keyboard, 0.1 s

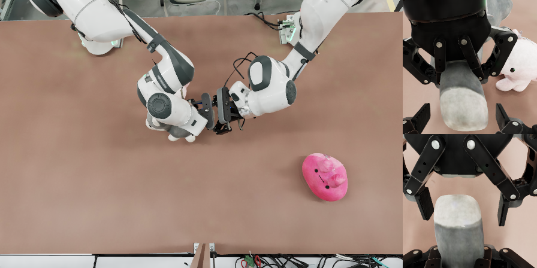R -31 895 384, 29 92 27, 14 24 -96, 40. L 3 881 384, -70 71 8, -6 -17 98, 89. Camera 1041, -3 94 34, 100 3 0

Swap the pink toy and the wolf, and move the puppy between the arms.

R> x38 L> x1
